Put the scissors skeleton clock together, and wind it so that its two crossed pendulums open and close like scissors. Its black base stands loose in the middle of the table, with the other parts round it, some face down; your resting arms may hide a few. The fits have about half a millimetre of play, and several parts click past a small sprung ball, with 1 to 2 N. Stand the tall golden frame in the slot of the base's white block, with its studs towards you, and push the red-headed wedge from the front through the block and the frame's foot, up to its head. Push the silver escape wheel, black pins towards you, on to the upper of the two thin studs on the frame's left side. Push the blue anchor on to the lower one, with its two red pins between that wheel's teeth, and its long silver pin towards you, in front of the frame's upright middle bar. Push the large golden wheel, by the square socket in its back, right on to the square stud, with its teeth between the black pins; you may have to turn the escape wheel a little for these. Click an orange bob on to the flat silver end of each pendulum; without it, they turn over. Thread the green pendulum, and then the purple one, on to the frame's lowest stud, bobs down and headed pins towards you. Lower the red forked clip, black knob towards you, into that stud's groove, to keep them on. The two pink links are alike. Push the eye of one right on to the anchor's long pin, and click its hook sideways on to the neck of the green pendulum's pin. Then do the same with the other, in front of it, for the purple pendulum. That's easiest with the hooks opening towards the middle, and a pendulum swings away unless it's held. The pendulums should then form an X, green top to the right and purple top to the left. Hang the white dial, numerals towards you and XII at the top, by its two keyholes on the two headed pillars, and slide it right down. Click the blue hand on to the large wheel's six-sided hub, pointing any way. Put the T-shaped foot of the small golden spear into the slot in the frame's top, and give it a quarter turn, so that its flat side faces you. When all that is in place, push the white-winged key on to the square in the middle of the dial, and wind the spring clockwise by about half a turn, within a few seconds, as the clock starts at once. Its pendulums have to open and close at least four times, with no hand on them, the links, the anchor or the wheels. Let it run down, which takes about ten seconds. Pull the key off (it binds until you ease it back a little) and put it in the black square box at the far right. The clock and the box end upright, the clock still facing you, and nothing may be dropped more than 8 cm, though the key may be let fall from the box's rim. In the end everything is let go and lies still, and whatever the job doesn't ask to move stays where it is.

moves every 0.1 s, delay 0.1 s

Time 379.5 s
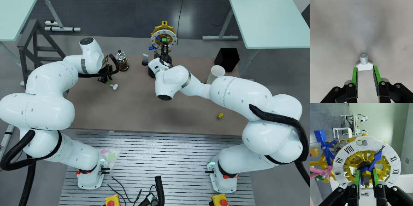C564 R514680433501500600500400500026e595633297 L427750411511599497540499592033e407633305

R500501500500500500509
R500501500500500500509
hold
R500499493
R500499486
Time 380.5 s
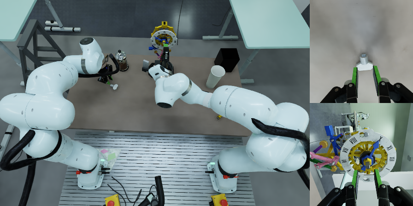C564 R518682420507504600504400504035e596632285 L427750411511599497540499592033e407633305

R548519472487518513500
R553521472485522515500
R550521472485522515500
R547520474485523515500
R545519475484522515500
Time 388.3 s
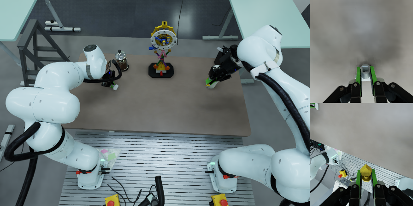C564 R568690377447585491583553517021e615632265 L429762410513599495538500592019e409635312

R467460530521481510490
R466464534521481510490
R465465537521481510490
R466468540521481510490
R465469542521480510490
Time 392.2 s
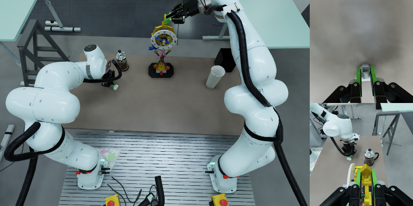C564 R514656443414550500499499600021e596647328 L429762410513599495538500592019e409635312

hold
hold
hold
hold
R500500501500504500490
R500500501500507500490
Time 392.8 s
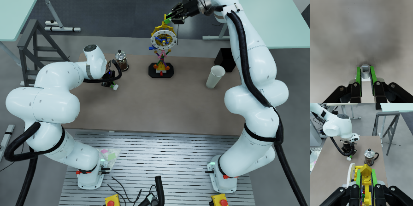C564 R514656444413550501501499600021e596645326 L429762410513599495538500592019e409635312

R500501499500512500490
R501501499500515500490
R501501499500518500490
R500501499500519500490
R500500499500520500490
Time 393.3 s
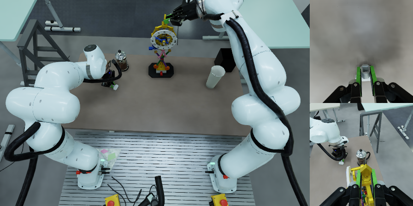C564 R514656444417550524528500596021e598638313 L429762410513599495538500592019e409635312

R500500499500520500490
R500500499500519499490
R500501499500519500490
R500500500500519500490
R500500499500520500490
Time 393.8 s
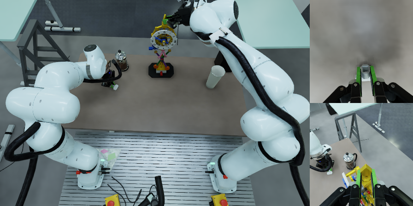C564 R513656444430550551559499581021e599634302 L429762410513599495538500592019e409635312

R500500500500520500490
R500500500500520500490
R501500500500519500490
R501500499499519499490
R501500500499516499490
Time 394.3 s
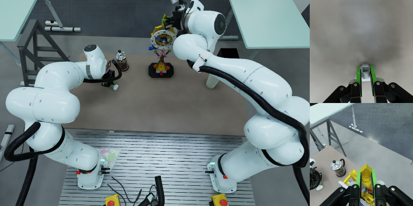C564 R513656444451550571582499557021e600633298 L429762410513599495538500592019e409635312

R501500501500513500490
R501500501500515500490
R501500501500518501490
R501500501500522500490
R500500502500523500490
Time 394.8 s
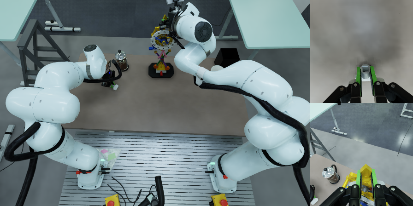C564 R513656443471550582594500533021e599633298 L429762410513599495538500592019e409635312

R500500503500522500490
R500500503500519500490
R500500503500516500490
R500500503500512500490
R500500503500509500490
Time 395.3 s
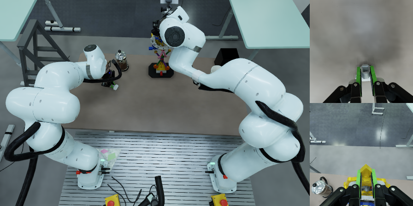C564 R513656443498550587600499503021e595634301 L429762410513599495538500592019e409635312

R500500503500505501490
R500500502
hold
hold
hold
hold
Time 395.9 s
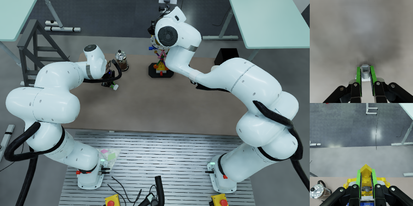C564 R513656443501550587600499499021e593635302 L429762410513599495538500592019e409635312

hold
hold
hold
hold
hold
R500501500500500500514 L500493500
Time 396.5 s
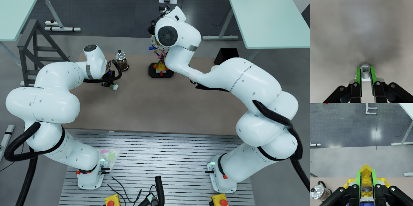C564 R513656444501550587600500499021e593635302 L429762410513599495538500592019e409634311

R501501500500500499509 L500486500
R501501500500500499509 L501474500
R500499499 L501467498501501500490
R500495493 L510462497503505495490
R500492488 L519461497505508490490
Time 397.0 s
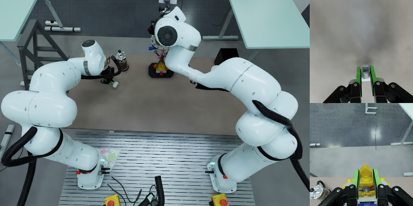C564 R513656444501550587600499499030e594634301 L431750411515599496541497591019e407633305

R501490478 L533458496508512482490
R501490474500499498500 L540456496511514479490
R499497472502495489500 L543457495512515476490
R498504474504492481500 L540459495512515477490
R494513475505490476500 L538461496511516476490
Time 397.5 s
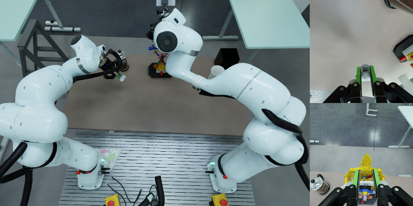C564 R512653432503547588599484505030e597633295 L451729409550586505555464575019e404631295

R494514475506489473500 L537461496512516476490
R495514477507489472494 L537460496512516476490
R495515480507489472494 L537459496512516477490
R495514482507489472500 L540457496512516477490
R495513482507488472500 L541456498512516476490
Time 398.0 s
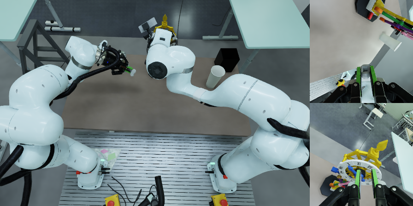C564 R508660421505536593575437520024e599632289 L471708407582557500550428548019e402631294

R496512482507488472500 L538461498510513480490
R496513483507488472500 L534463499508511484490
R495513484507488472500 L524471498505507490490
R494513484507488472500 L517479499503505493490
R495511483507488472500 L506491499502502497490
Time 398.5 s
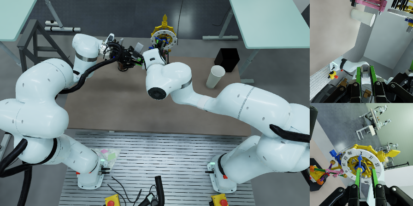C564 R504667412499523597526406523024e601631285 L487692406593535490537412531019e404632299

R495511483507488472500 L502495499
R495512483506488472500 L498498499
R494513483506488472500 L499498499
R494513483507488472500 L499498498
R494513483507488472500 L499498498
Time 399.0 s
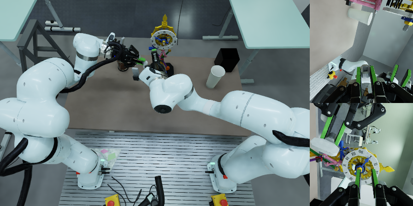C564 R500674404487516598471405512024e604631281 L487691406593535490536412530019e405632300

R494514482507488472500 L499498498
R493513482507488472500
R493515480507488472500
R493516480506489472500
R493515480506490474500
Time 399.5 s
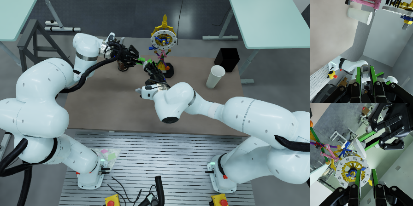C564 R496682394474516595426433491024e606631278 L487691405593534490536412530019e404632299

R494515481505491477500
R494513487504492483500
R495511492503494488500
R494507504502497494500
R493506512
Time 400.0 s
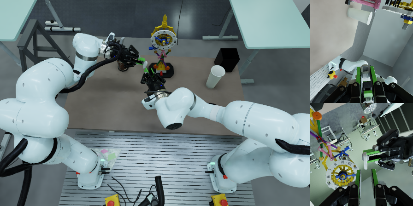C564 R493688389468518593413457478024e606631277 L487691405593534490536412530019e404632299

R495502511
R497501504
R500500498
hold
hold
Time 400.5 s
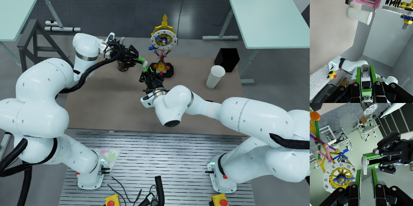C564 R491688392468518593412457478024e604631281 L487691405593534490536412530019e404632299

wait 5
R499501506501499500500
R497503513502498500500
R494505520
R490505522501498501500
R491502516
R495502510
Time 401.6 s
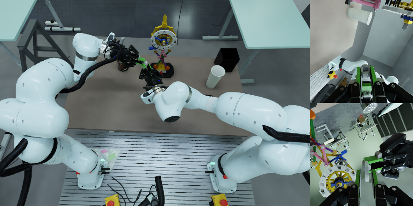C564 R489690400465515592413457474024e601631284 L487691405593534490536412530019e404632299

R497501505
R497501504
R498502504499500499475
R498501503499500499475
R499500502500500500479
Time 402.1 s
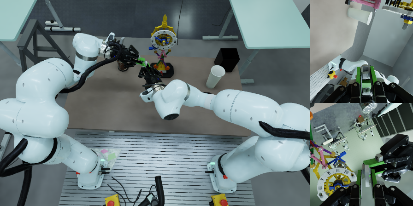C564 R488690401465516592413457474010e599631286 L487691405593534490536412530019e404632299

R499501501500500500490
R500501502500501500493
R500501501500501500493
R500501501500501500493
hold
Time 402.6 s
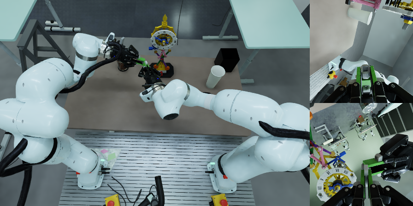C564 R488690401465516592413457475007e599631286 L487691405593534490536412530019e404632299

hold
hold
L500500500500500500514
L500499500501500500510
L500499500501500500510
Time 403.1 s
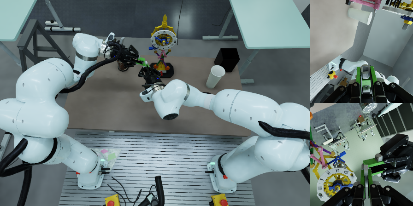C564 R488691401466516593413457475007e599631287 L487691405593534490536411530026e404632299

hold
R499497499 L494499502
R499498499 L489497502
R509496502502502497493 L477493502
R518492505505504493493 L471490501
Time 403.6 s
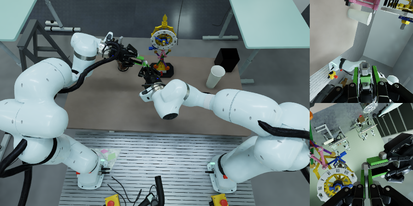C564 R489690402466515593412459475007e600631286 L483689406593534491536411529029e403632298

R530488509508509488493 L457491501
R534487510509512485493 L449494500
R536487511510515484493 L447497500
R535486510511515483493 L453497500
R530488509509512486493 L468499500
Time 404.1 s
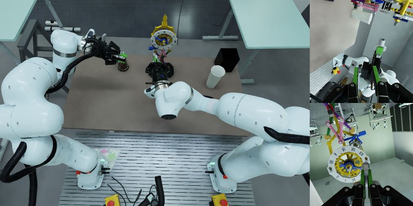C564 R506683407490505599401488491007e602631283 L459686407593534491535411530029e400632297

R525490508507509489493 L477500501
R517493513504505493493 L490500501
R511496517503504496493 L497500501
R502499517
R499500516
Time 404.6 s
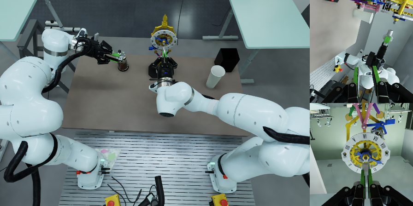C564 R515680414501498600400500501007e602631283 L453686407593534490536411530029e399632298

R498499508
R500499503
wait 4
R500500502500500499493
R500501503
R500501506
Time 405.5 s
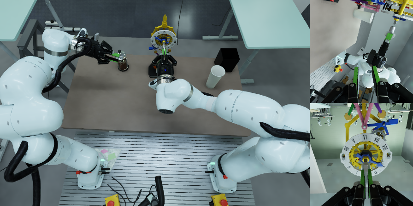C564 R514679416501498600400501501007e600631286 L453686407593535490536411529029e399632298

R499501508
R498500507
R498500507
R499500507
R500501506
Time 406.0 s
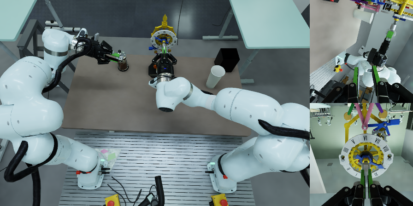C564 R514679419501498600400501501007e599631287 L453686407593535490536411529029e399632298

R499501507
R499500507
R499500507
R499501505
R499501504
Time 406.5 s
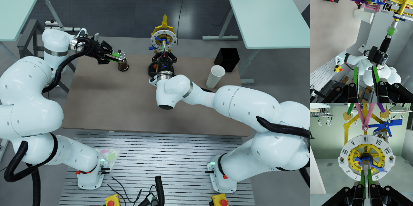C564 R514679421501498600400501501007e599632289 L453686407593535490536411529029e399632298

R499501504
R499500503
hold
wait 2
R500500500499500510493
R500500500499499520493
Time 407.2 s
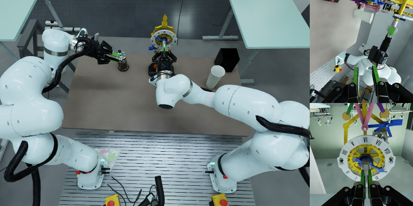C564 R514679422500499600400495500007e598632289 L453686407593535490536411529029e399632298

R500500500499499534493
R501501500499500545493
R501501500499500550493
R501501500499500552493
R501501500499500553493
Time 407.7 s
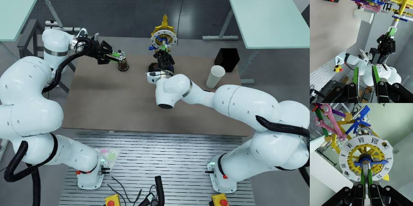C564 R514680422500499600435424500007e598632289 L453686407593535490536411529029e399632298

R501502500498500554493
R500502500498500554493
R500502500499500554493
R500502500499500554493
R500502501499500554493
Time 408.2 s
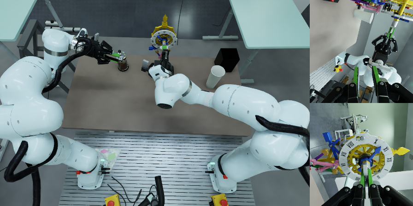C564 R514680421501500600528404500008e598632290 L453686407593535490536411529029e399632298

R500502501499500552493
R500502501499500532493
R499502500499500533492
R500502500499500546493
R500502500499499552492
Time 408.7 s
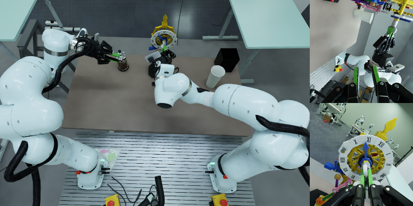C564 R514680422500501600589454500008e598632290 L453686407593535490536411529029e399632298

R500502500499499546492
R500502500499499541492
R500502500499500529492
R500502500499500518492
R500502500500500506492
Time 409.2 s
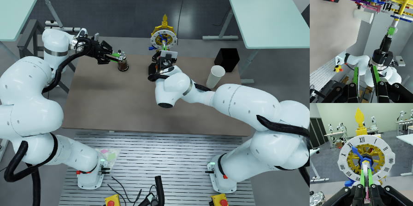C564 R513680422499500600599516501008e598632289 L453686407593535490536411529029e399632298

R501502500500500498492
R501501500500500490492
R501501500500500485492
R500501500500500491492
hold
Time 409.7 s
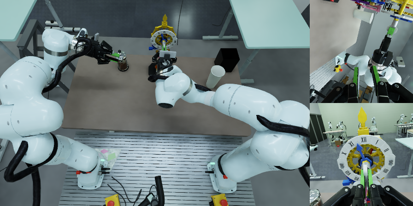C564 R513680422499500600600502501008e598632289 L453686407593535490536411529029e399632298

hold
hold
hold
hold
hold
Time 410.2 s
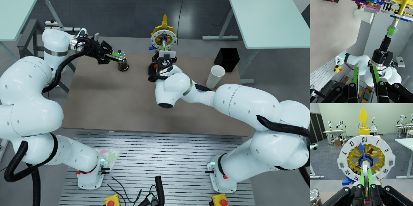C564 R513680422499500600600502501008e598632289 L453686407593535490536411529029e399632298

hold
hold
hold
hold
hold
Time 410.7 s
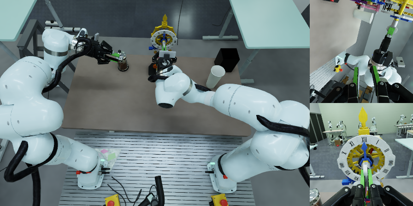C564 R513680422499500600600502501008e598632289 L453686407593535490536411529029e399632298

hold
hold
hold
hold
hold
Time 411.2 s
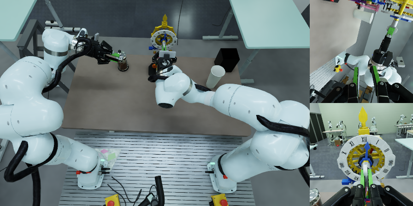C564 R513680422499500600600502501008e598632289 L453686407593535490536411529029e399632298

hold
hold
hold
hold
hold
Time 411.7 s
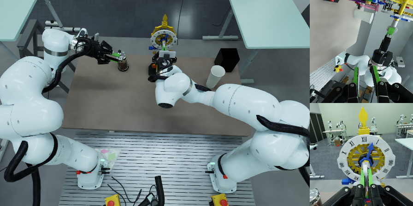C564 R513680422499500600600502501008e598632289 L453686407593535490536411529029e399632298

hold
hold
hold
hold
hold
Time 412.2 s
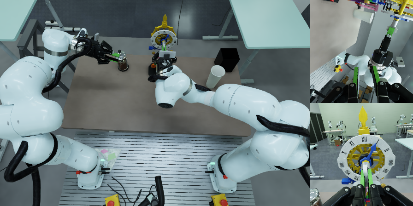C564 R513680422499500600600502501008e598632289 L453686407593535490536411529029e399632298

hold
hold
hold
hold
hold
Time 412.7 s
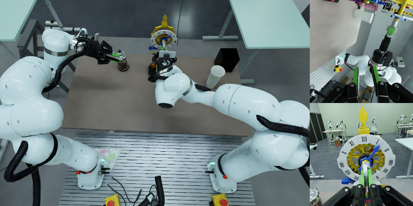C564 R513680422499500600600502501008e599632289 L453686407593535490536411529029e399632298

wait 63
R501501494
R501501488
R502501481
R502501478
R507503481498501500492
R512505484497501500492
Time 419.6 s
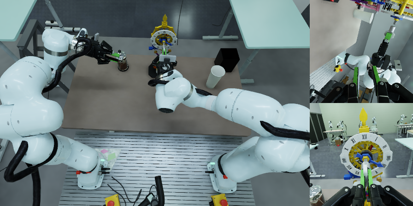C564 R514681414499501600600502501008e602631285 L453686407593535490536411529029e399632298

R523507494494502501492
R530510502492502501492
R543514515487503503492
R550518521483504504492
R558520525479505504492
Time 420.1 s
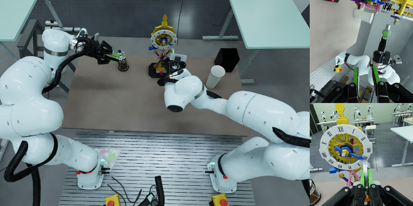C564 R532687417504519598600507495008e608631280 L453686407593535490536411529029e399632298

R557519524477505505492
R558520524475506506492
R557519524474506506492
R555520524473506506492
R550519523474506506492
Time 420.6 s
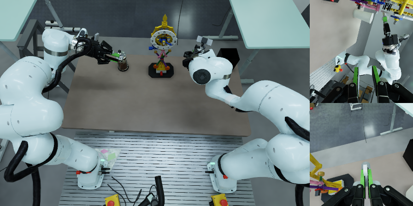C564 R564697429510559580597512479008e613631282 L453686407593535490536411529029e399632298

R528512514483503504492
R531512515482503504492
R543517517477506505492
R561520527471507506493
R554516529473506507493
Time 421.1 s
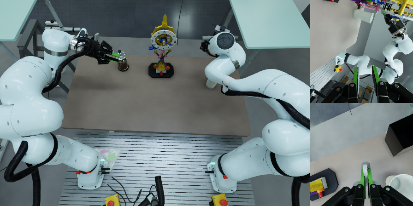C564 R589705439510586550593510464007e611632294 L453686407593535490536411529029e399632298

R550519526474505507493
R554517528476505507493
R551516527479504505493
R546514525481504505493
R539511521486503504493
